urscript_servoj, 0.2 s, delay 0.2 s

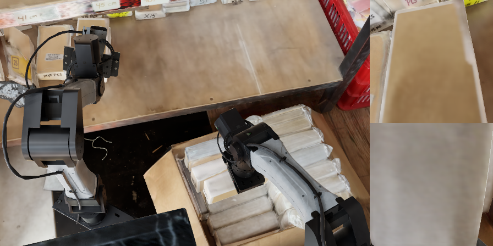R joints 56 125 102 -65 2 98, 242 34 275, 4 1 -100, -66 -75 -3, 53. L joints 29 92 41 16 -10 11, 362 550 316, 63 54 -56, 49 -83 -25, 98. Camera -119 -2 1261, 39 21 -90, 47 -88 0
servoj([0.9844, 2.1843, 1.7874, -1.1426, 0.0280, 1.7046]) # right
rq_move(118) # right
servoj([0.4999, 1.6055, 0.7166, 0.2858, -0.1721, 0.1915]) # left
rq_move(0) # left

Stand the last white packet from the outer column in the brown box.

servoj([0.9802, 2.3115, 1.6728, -0.8704, 0.0254, 1.7005]) # right
rq_move(172) # right
servoj([0.5391, 1.6565, 0.6899, 0.4117, -0.1107, 0.2394]) # left
